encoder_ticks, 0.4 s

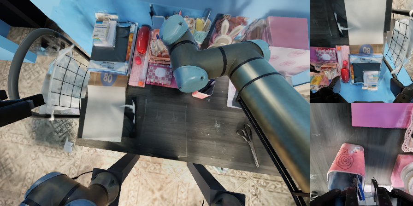R joints 107 -59 83 -102 -120 112, 596 -111 135, -2 -52 -85, 100 -2 -2, 26. L joints 73 -126 111 -104 -82 -14, 380 361 439, 49 0 -87, 0 100 0, 88. Camera 364 45 688, 15 9 -98, 13 -99 -7
3269,1377,2989,887,687,3324,26,2878,617,3311,860,1110,1886,88

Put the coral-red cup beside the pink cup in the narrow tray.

3260,1384,3015,852,685,3313,26,2878,617,3311,860,1110,1886,88
